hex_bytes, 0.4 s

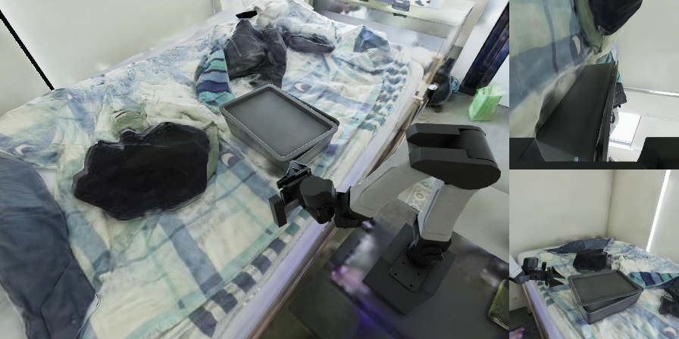R 94 623 532, -49 23 84, -17 -97 17, 35. Camera 722, -3 76 65, 100 4 0

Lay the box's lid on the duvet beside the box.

80880A8A97EB809810858
